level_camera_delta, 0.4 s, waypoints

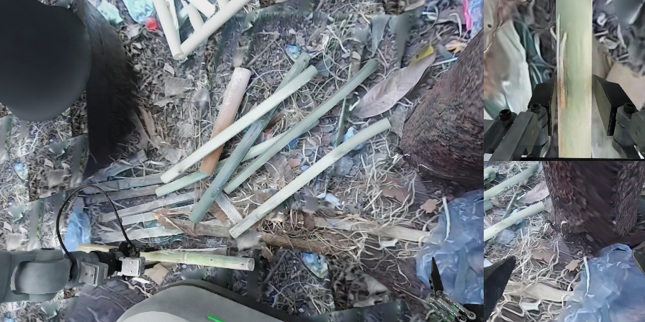R 200 641 -99, -2 60 80, 100 3 1, 101. L -481 817 -155, 31 95 -1, -3 0 -100, 31. Camera 851, -28 95 11, 96 28 0

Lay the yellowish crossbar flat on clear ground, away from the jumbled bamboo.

L494521499500501501469
